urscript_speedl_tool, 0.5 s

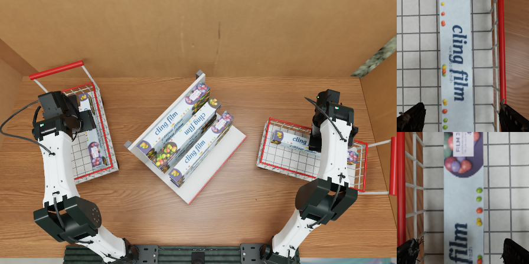R 452 842 241, 40 91 -11, -29 2 -96, 62. L -423 808 310, -15 89 42, 96 3 29, 61. Camera 988, 0 95 32, 100 0 0

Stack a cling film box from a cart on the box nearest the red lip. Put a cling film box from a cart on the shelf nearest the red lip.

speedl(in_tool([0.000, 0.000, 0.000, 0.00, 0.00, 0.00]), a=5) # right
rq_move(91) # right
speedl(in_tool([-0.005, -0.010, 0.024, 0.01, -0.01, -0.02]), a=5) # left
rq_move(91) # left
